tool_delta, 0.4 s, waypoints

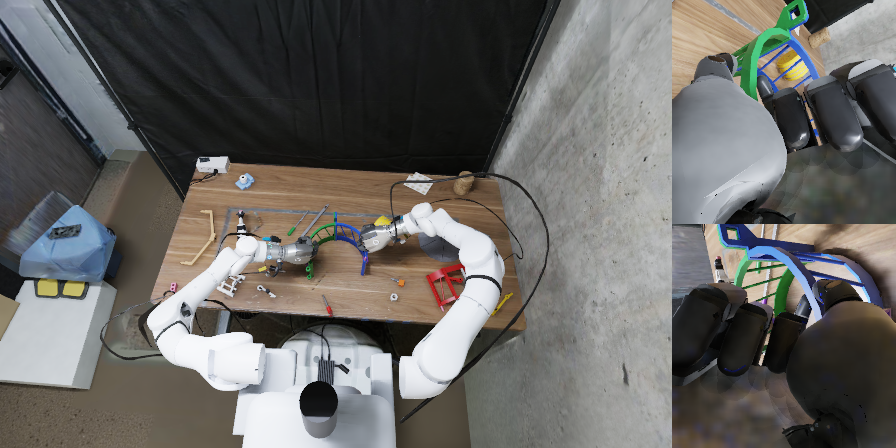R 117 1249 679, -38 62 68, 90 7 44, 6, tips -65 -155 226, -65 -167 226, -31 -138 134, -12 -143 127, 7 -146 125. L -92 1250 671, 31 33 89, 95 -4 -31, 26, tips -52 152 219, -51 188 220, -18 147 127, 0 153 117, 17 159 112. Camera 1378, 1 86 51, 100 -1 0

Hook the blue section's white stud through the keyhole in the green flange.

R500500500500500499494t500500500i500500500l500500500 L509500490501501501505
